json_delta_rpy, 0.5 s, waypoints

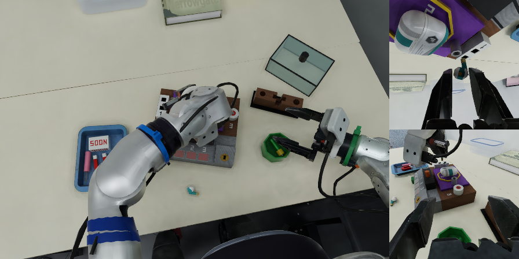R 273 -190 126, 63 73 -25, 76 -65 0, 62. L 390 12 106, 53 29 -80, -32 94 13, 17. Camera 104 41 686, 34 -8 -94, -23 -97 0

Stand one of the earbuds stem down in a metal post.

{"right": {"position": {"x": -0.4, "y": 0.3, "z": -0.4}}, "left": {"position": {"x": 3.0, "y": -4.8, "z": 0.0}, "rotation": {"roll": 1.5, "pitch": -2.5, "yaw": -0.3}, "grip": 0.00}}
